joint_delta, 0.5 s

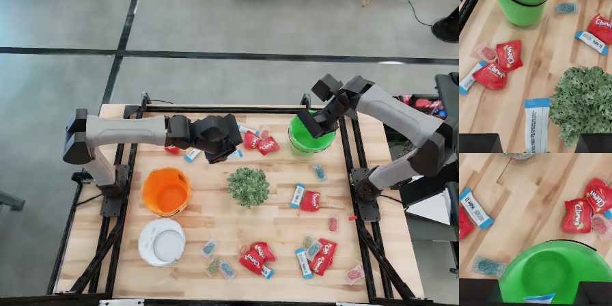R joints -48 83 73 -72 -19 -75, 178 -270 167, -13 32 -94, 87 50 5, 21. L joints 12 95 79 -37 -3 -5, 79 63 171, 16 -58 -80, -96 -28 1, 20. Camera -305 24 1045, 41 1 -91, 2 -100 -1

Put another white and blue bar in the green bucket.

R438580428602405501496 L403399442440450403495
